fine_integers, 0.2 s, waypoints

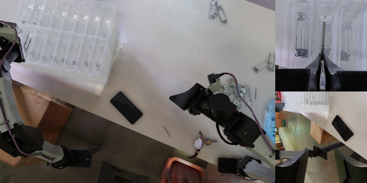R 260 -56 311, 55 65 -52, -6 -59 -81, 54. L 459 578 227, 75 -4 -66, -11 -99 -6, 4. Camera 131 84 1143, 18 1 -98, 4 -100 0
26008,-5589,31074,-21413,3922,-6101,5390,45903,57821,22711,-28447,1945,-12943,406

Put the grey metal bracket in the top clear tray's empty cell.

26011,-5588,31076,-21414,3938,-6100,5414,46135,57894,22651,-28391,1872,-13012,0
